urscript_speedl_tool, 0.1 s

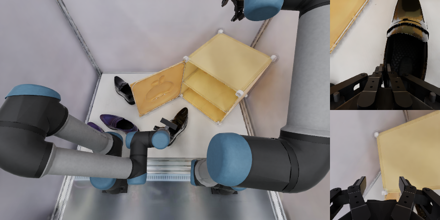R 245 317 622, 6 84 53, 54 42 -73, 60. L -19 864 347, 3 87 50, 88 21 -43, 5. Camera 960, -2 87 50, 100 2 0

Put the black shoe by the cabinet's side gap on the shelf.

speedl(in_tool([0.000, 0.000, 0.000, 0.00, 0.00, 0.00]), a=5) # right
rq_move(75) # right
speedl(in_tool([0.025, -0.007, -0.046, 0.00, 0.00, 0.00]), a=5) # left
rq_move(255) # left
